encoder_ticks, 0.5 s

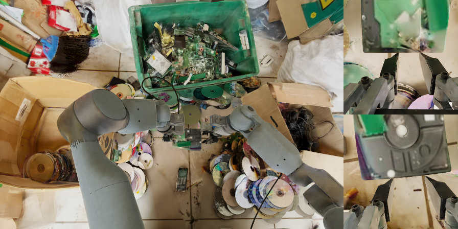R joints -33 66 -19 73 -22 -34 -66, 448 -61 96, 0 32 -95, 99 -13 -5, 41. L joints -22 -69 114 -75 -62 13 25, 448 99 109, -4 -24 -97, -100 2 3, 26. Camera 148 196 1158, 37 -9 -92, -4 -100 9
1676,2801,1835,2882,1797,1661,1298,41,1792,1263,3342,1200,1340,2201,2334,26

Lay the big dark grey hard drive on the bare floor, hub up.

1643,2859,1853,2812,1783,1718,1332,42,1881,1238,3312,1273,1356,2148,2342,26
